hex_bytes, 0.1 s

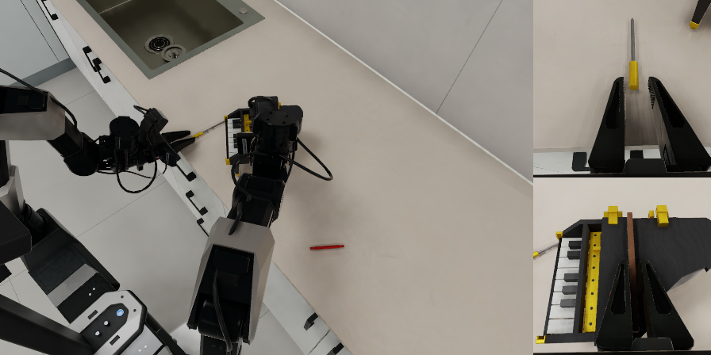R -9 614 504, -7 40 91, 100 1 7, 5. L -203 731 566, 74 32 59, 62 0 -78, 22. Camera 750, -1 85 52, 100 1 0

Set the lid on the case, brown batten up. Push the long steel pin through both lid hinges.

800800800800800800FFF8297FB7FF7F6798808C9B
